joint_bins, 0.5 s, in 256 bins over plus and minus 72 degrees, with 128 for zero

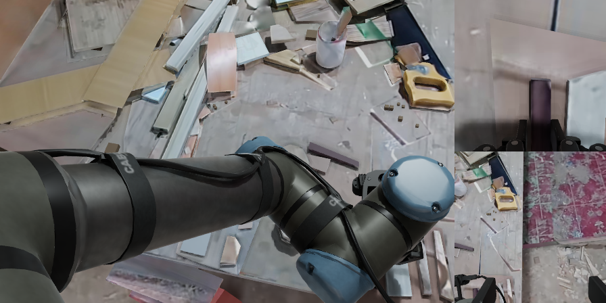R joints -72 -54 -111 -78 84 15, 372 -321 430, 47 2 -88, 1 -100 -2, 88. L joints -126 -105 -125 -42 90 -45, 293 -105 22, 0 0 -100, 17 -99 0, 26. Camera 77 -2 767, 44 23 -86, 25 -96 -13

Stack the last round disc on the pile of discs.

128 128 128 128 128 128 255 149 141 130 114 123 132 165
